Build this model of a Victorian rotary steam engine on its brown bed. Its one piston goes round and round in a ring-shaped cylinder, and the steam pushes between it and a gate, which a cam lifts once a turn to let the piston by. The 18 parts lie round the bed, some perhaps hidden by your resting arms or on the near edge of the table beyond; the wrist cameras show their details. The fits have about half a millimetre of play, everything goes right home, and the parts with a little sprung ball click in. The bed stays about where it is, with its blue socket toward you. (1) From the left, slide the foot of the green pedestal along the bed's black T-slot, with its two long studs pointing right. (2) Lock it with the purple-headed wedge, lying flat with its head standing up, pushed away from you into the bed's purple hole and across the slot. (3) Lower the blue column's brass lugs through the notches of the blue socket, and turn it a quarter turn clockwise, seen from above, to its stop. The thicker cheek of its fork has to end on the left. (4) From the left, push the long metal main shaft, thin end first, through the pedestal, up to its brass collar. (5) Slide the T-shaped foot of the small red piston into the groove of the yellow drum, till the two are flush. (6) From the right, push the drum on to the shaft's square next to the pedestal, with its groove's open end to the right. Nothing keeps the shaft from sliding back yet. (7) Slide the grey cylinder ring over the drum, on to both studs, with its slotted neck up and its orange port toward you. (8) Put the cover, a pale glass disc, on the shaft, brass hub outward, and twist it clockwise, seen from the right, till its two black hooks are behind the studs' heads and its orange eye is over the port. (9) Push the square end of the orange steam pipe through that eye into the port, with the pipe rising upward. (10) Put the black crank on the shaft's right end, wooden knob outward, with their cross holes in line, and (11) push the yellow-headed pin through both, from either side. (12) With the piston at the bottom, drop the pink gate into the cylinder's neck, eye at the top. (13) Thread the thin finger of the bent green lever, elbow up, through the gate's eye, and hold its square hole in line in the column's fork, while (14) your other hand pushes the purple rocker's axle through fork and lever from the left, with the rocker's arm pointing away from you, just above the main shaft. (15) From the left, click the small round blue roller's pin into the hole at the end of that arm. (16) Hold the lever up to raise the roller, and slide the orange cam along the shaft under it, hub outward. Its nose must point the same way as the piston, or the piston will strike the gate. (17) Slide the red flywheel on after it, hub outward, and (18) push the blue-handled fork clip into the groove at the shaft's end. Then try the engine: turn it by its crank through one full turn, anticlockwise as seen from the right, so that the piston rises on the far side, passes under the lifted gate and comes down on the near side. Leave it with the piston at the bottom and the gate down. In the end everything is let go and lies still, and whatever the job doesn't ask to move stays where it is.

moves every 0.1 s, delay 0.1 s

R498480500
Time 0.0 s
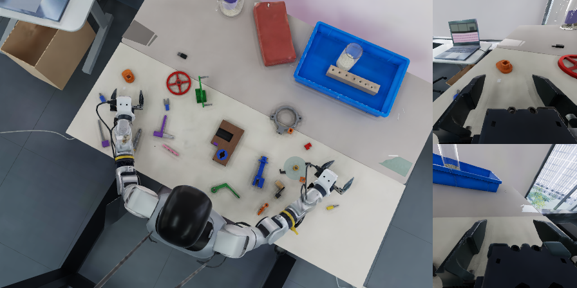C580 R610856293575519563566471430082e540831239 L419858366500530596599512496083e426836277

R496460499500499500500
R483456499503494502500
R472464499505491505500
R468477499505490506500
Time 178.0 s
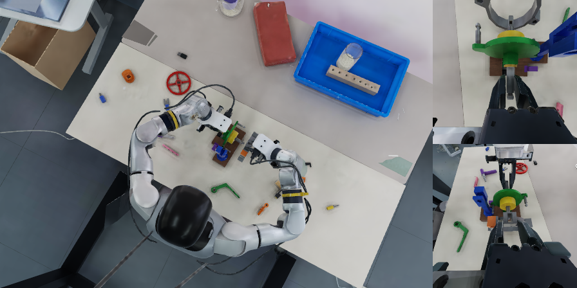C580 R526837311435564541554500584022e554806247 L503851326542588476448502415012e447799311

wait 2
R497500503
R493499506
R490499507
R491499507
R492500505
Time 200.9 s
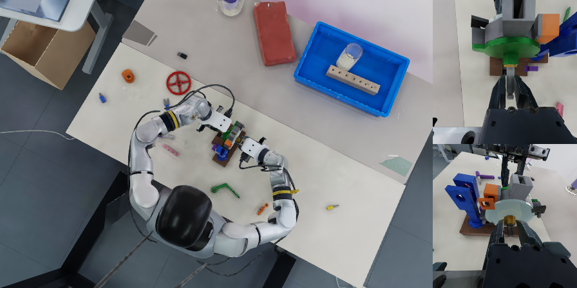C580 R517850318429549551552486585020e549817249 L503851326542588477448502415012e447799311

R499499501488500509490
R499498501489500509490
R499498501493501507490
R499498501497501504490
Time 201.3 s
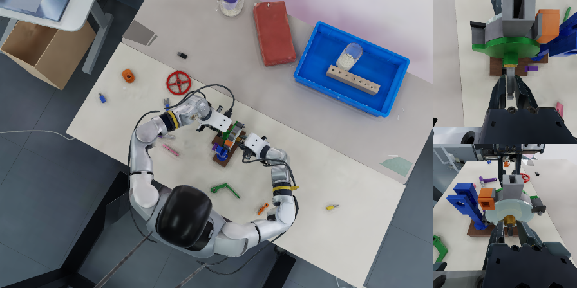C580 R517850318425549545552501585020e548817252 L503851327542588477448502415012e447799311

R499499501
R499499501
R499499501
R499498501
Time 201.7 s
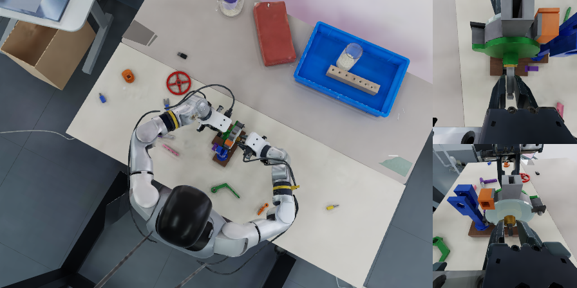C580 R517850318425548545552502585020e548816252 L503851327542588477448502415012e447799311

R499499501
R499499501
R499500500
R500501499
R500500499500500501514
R500500499500500501508
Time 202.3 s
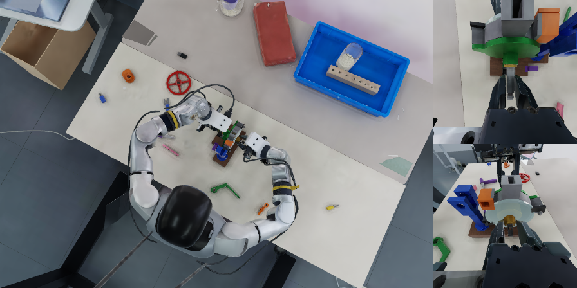C580 R517850318425548545552502585021e548817252 L503851326542588477448502415012e447799311

R500501499500500501505
hold
hold
hold
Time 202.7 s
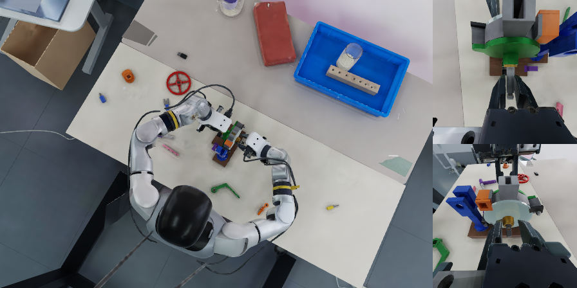C580 R517850318425547546553502585027e548817252 L503851326542588476448502415012e447799311

hold
R506493496
R512485492499501499500
R516479489
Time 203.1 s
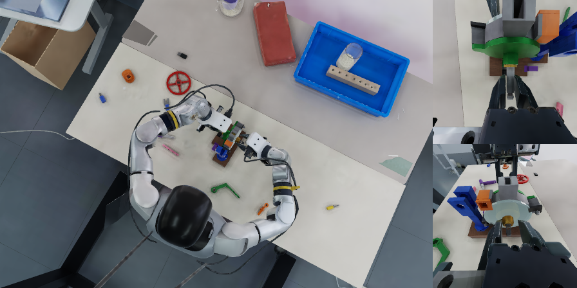C580 R519848317425547546554502584027e549815251 L503851326542588476448502415012e447799311

R515477488
R518483481499502501505
R522488473498504501505
R523491471497504502500
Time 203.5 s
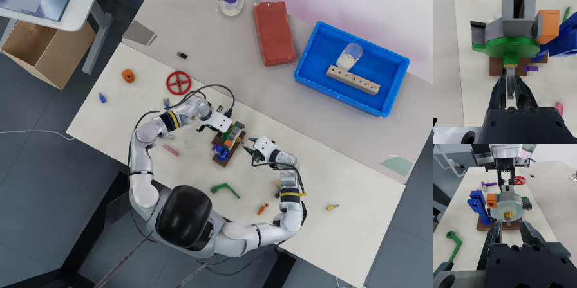C580 R526842310427549548557504582031e553811244 L503851326542588476448502415012e447799311

R520493470498503501500
R519497469498503501500
R519500468498503500500
R517501468498502499500
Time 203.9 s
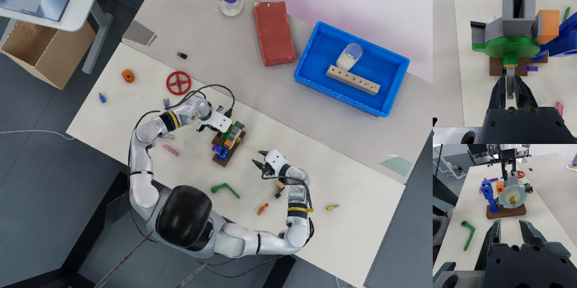C580 R533842299428550549560509580031e555807234 L503851326542588476448502415012e447799311

R517503466498502498500
R516504467498501498500
R514505466498500497500
R514508465497500497500
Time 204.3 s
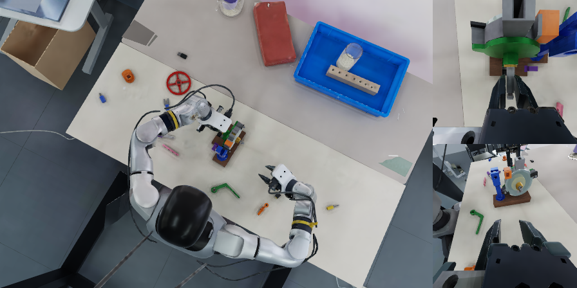C580 R537844288430552548561510578031e555803226 L503851326542588476448502415012e447799311

R515509465496500496500
R513511466496499496500
R513513465496499495500
R511514466495499496500
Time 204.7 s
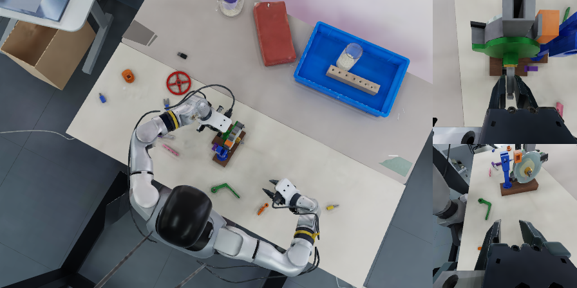C580 R541848275431556545561512578031e554799221 L503851326542588476448502415012e447799311

R509509477497499496500
R507510481496499497500
R506513481495499497500
R506515479494499497500
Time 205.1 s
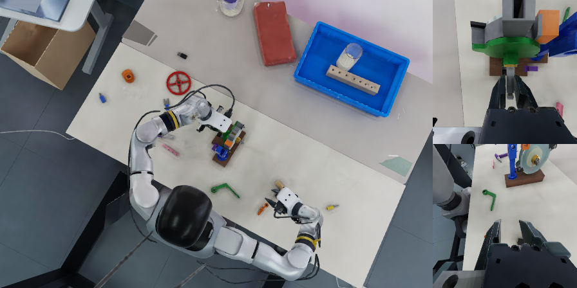C580 R543851269431559543560512579031e553798219 L503851326542588476448502415012e447799311

R505514480495498497500
R504512483495498497500
R504511485496499498500
R503510485495499498500
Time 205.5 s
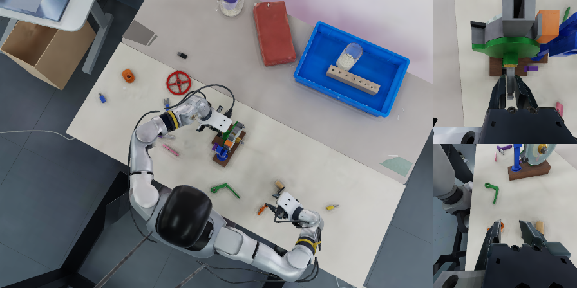C580 R544853265432561541559512580031e553799218 L503851326542588476448502415012e447799311

R504510485495499498500
R504510485495499498500
R504509486495500498500
R503507488496500499500
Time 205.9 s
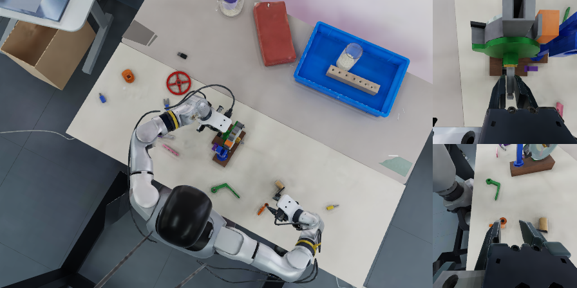C580 R544855263432561540558512580031e553800218 L503851326542588476448502415012e447799311

R502506489495500499500
R503506490495500499500
R502506490495500499500
R502506490495500499500
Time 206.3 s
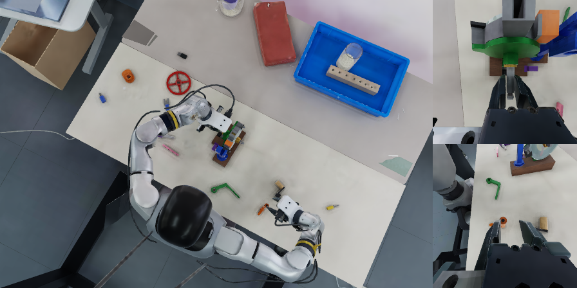C580 R544855263432561540558512581031e553800217 L503851326542588476448502415012e447799311

R502506491495500499500
R501506492496500499500
R501505493496500500500
R500505493496500500500
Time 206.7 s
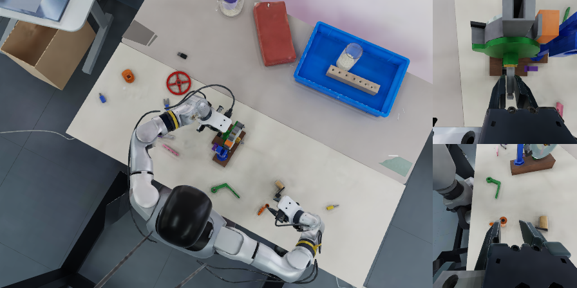C580 R545855263432562540558512580031e553800217 L503851326542588476448502415012e447799311

R497511489497502501500
R494517486498504502500
R495516488498503502500
R494520486495503502500
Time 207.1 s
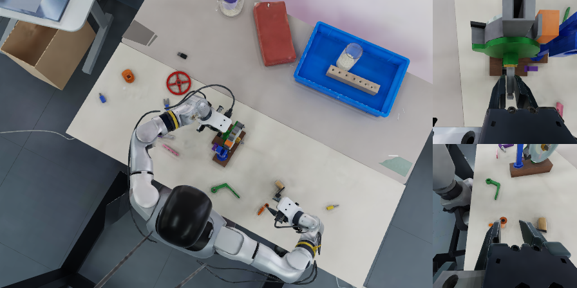C580 R544855263432559543558508581031e552801217 L503851326542588476448502415012e447799311

R494525482492504503500
R494528479490504502500
R497527476487504501500
R499529474484503500500
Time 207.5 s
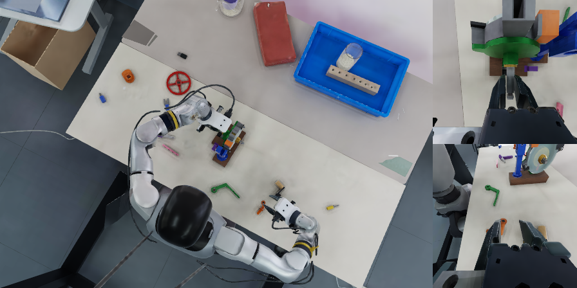C580 R541855266430551550559502581031e552805216 L503851326542588476448502415012e447799311

R499532474483503499500
R498534473483503499500
R499535471481502498500
R499537469480502498500
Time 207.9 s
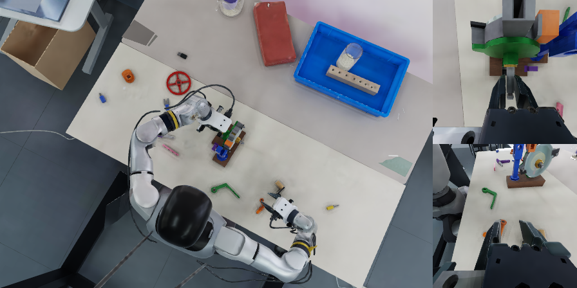C580 R541864261433559545562512577031e551806216 L503851326542588476448502415012e447799311

R496512490495500501500
R500502501
hold
R501501499499500499469
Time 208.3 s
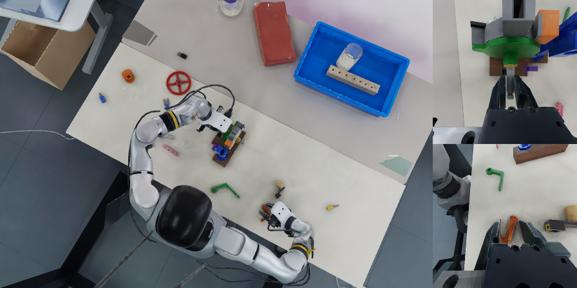C580 R540866259432559543562516577032e551808216 L503851326542588476448502415012e447799311

R501501498499500499469
R501502498499500499482
R501501498499500500492
R501501499499500500492
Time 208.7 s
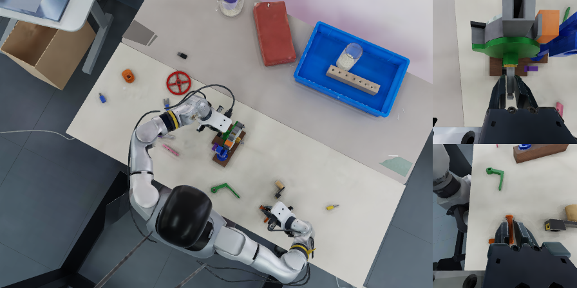C580 R540866259432559542562516577009e551807216 L503851326542588476448502415012e447799311

R500501499499500500492
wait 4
R500499500
R499498501
R499499501500500500515
R499499501501500500515
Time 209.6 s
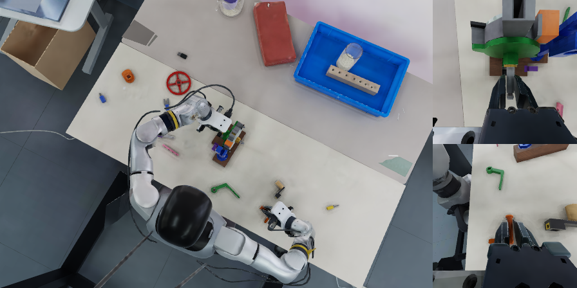C580 R540866258432561541562517577011e551807216 L503851326542588476448502415012e447799311

R499498501501500500512
R499498502
R499498502
R499498502
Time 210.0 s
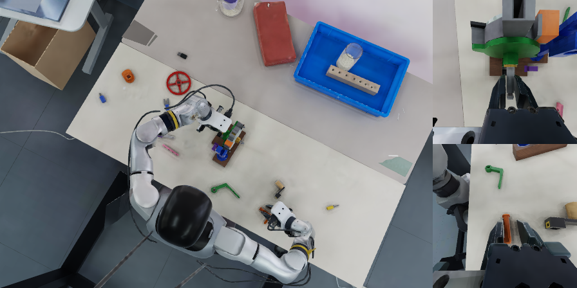C580 R540866258433561542562517576023e551807216 L503851326542588476448502415012e447799311

R499498502
R504496496501498500500
R509494490500497498500
R514492486499496497500
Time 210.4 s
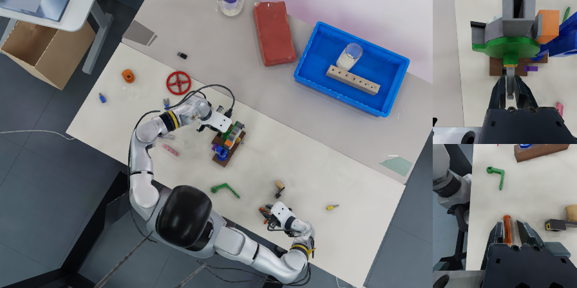C580 R540865257432561540560516578023e551806215 L503851326542588476448502415012e447799311

R516492485499496497500
R511493490501491495507
R506495493502486492507
R502497494503481489500
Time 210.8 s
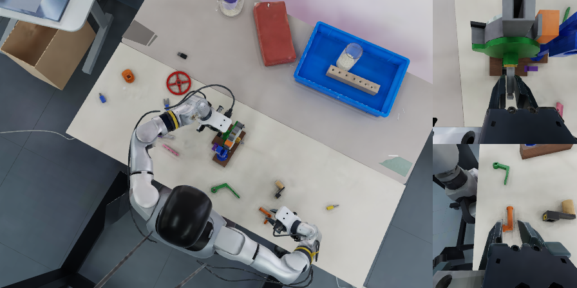C580 R544863254431564534553512584029e551805216 L503851326542588476448502415012e447799311

R501498494503479488500
R500498495504479489500
R500497496504479489500
R500498495504479489500
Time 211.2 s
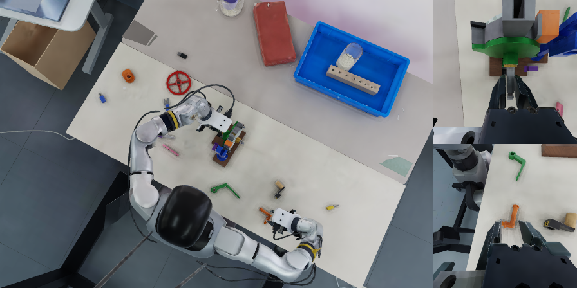C580 R544862251433572520532503595029e552803217 L503851326542588476448502415012e447799311

R500497495504479489500
R500498496504479489500
R500497497504479489500
R500498497504479489500
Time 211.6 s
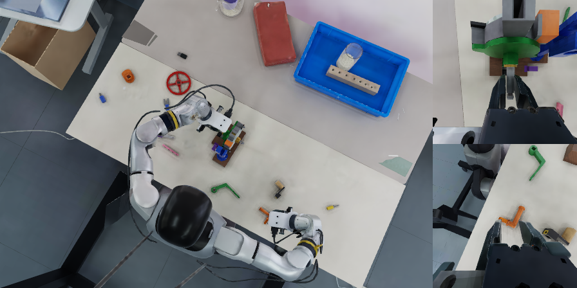C580 R544861250438578509511497599029e553801218 L503851326542588476448502415012e447799311

R500497496504480489500
R500497497504480489500
R501497497504479489500
R500498497504479489500
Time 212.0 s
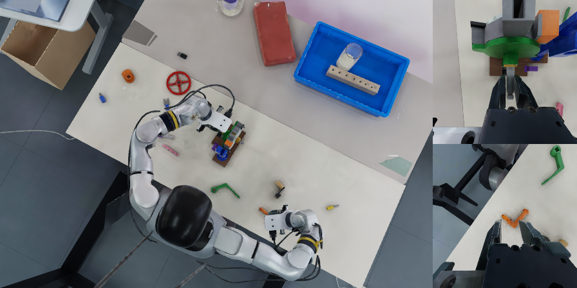C580 R543860249448585499486493599029e553797219 L503851326542588476448502415012e447799311

R501497498505479489500
R501497498505479489500
R500498497504479489500
R500498497504479489500
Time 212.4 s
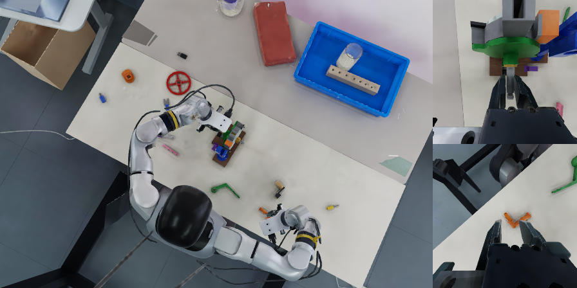C580 R543859247461592491458491590029e553793219 L503851326542588476448502415012e447799311

R501498498504480489500
R501498498504480489500
R501498498504480489500
R501498498504479489500
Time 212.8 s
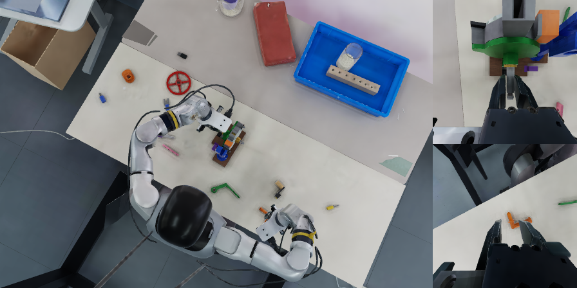C580 R543858246476596487436494577029e553789219 L503851326542588476448502415012e447799311

R501497499505479489500
R501498500504486493500
R501499501502494496500
R500501502
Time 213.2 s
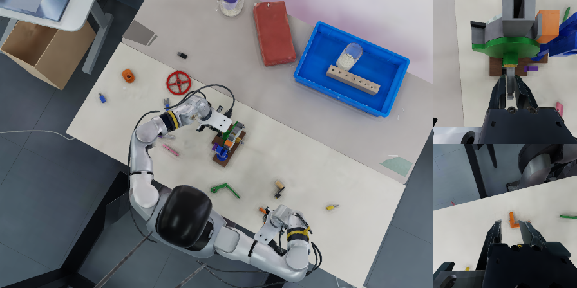C580 R543857246487598487423498564029e552785220 L503851326542588476448502415012e447799311

hold
hold
hold
hold
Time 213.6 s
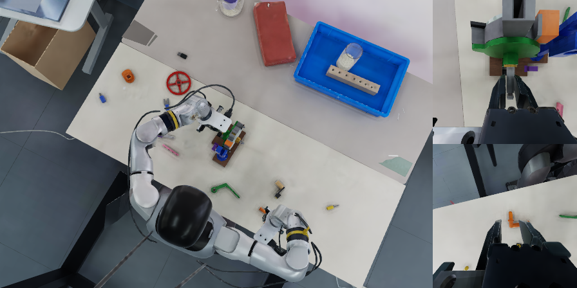C580 R543858246487598488423497564029e552783220 L503851326542588476448502415012e447799311

R500502501505499496500
R500505502509498492500
R500506502512497488500
R497507506514497489500
R498507503513498489500
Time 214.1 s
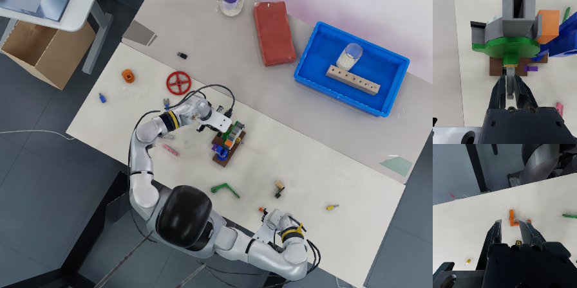C580 R544859247499600499421500562029e550777222 L503851326542588476448502415012e447799311

R497508502513498489500
R498508500512498489500
R498507500512498489500
R499508501513498488500
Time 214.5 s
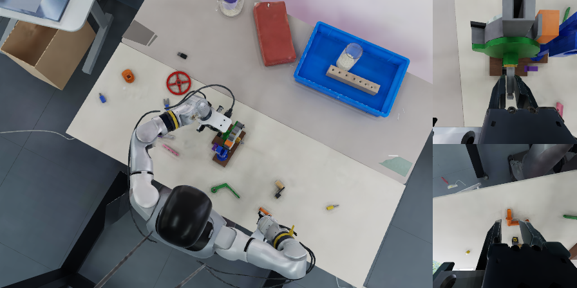C580 R542862247511598514420500560029e550777222 L503851326542588476448502415012e447799311

R499509501513498488500
R500509502509498491500
R501508502505498495500
R502508500501498497500
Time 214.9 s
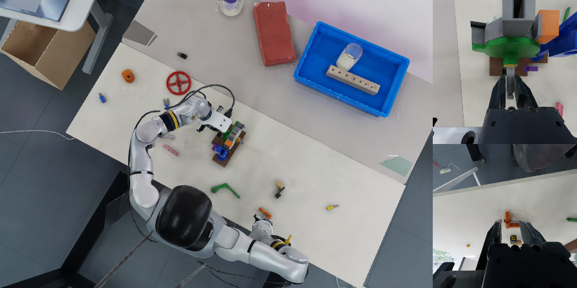C580 R542865249520594527419501559029e551784219 L503851326542588476448502415012e447799311

R502509498500499498500
R501509497500499498500
R501507498
R500504497
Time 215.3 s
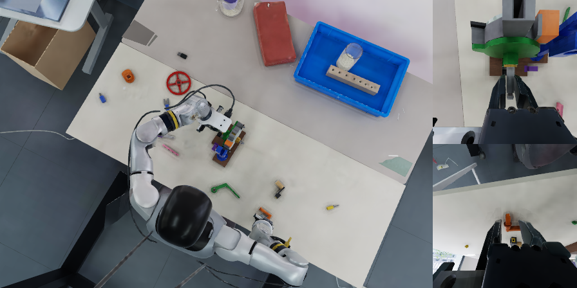C580 R543867249522593528419501558029e552787217 L503851326542588476448502415012e447799311

R499503496
R499503495499499500471
R498503495499500500471
R496503496499499502484
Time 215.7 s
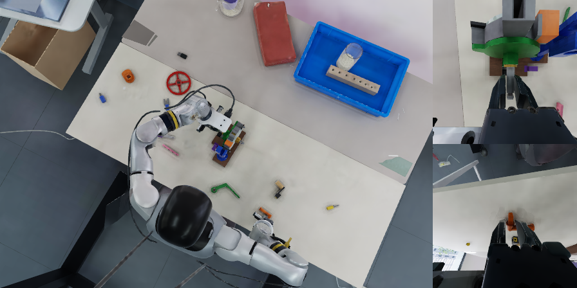C580 R544867250525592529419504558014e552788216 L503851326542588476448502415012e447799311

R495503496498500502487
R495503495498499502487
R496503495498500502487
R495503495
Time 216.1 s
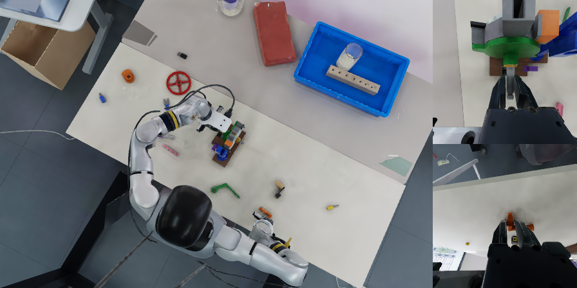C580 R544867250525592529419504558014e552788216 L503851326542588476448502415012e447799311

R495503495
R495503495
R496503495
R496503495
R495503495
R495503495
R496503495
R497501497500500501514
R499499498501500500507
R497499497499500501500
R496500495497499502500
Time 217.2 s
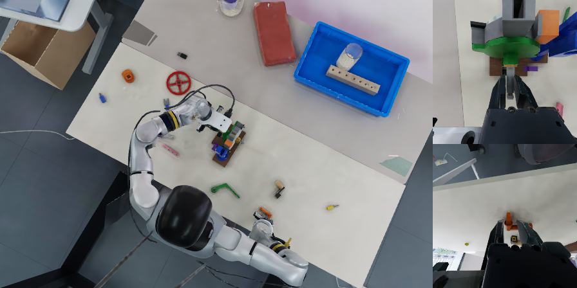C580 R544867250525592530419503558021e552788216 L503851326542588476448502415012e447799311

R495501495497499502500
R496501496
R496500497
R496500498
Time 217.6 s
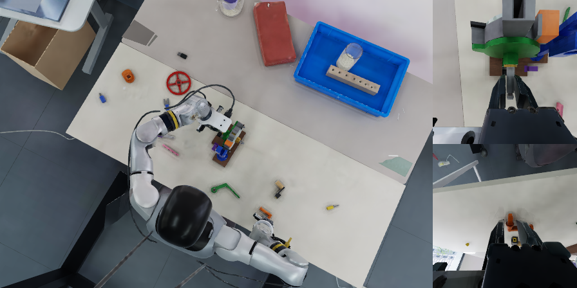C580 R544867249524593528418503557021e552788217 L503851326542588476448502415012e447799311

R496500498499500502480
R497501498499500501480
R498501498499500501490
R498501498500500501494
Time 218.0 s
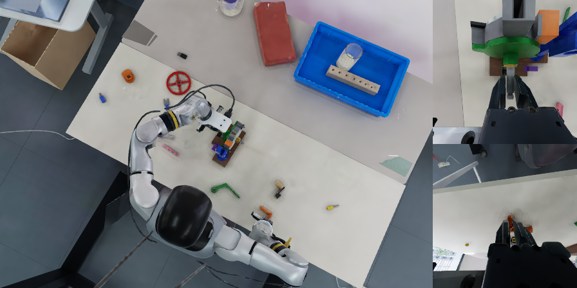C580 R543867249523593528418503558007e552787217 L503851326542588476448502415012e447799311

R499501498500500501494
R500500498499500500494
hold
hold
